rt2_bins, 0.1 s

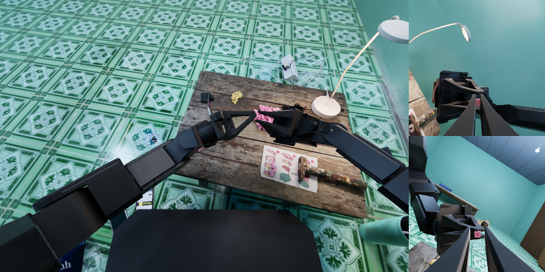R 479 -114 207, 2 92 40, 84 -23 50, 18. L 486 -89 204, 21 -90 39, -44 27 85, 5. Base. Camera 217 24 570, 50 1 -87, 0 -100 0

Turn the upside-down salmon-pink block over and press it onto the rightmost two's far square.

0 128 128 128 128 128 128 204 128 128 128 128 128 128 251 128 128 128
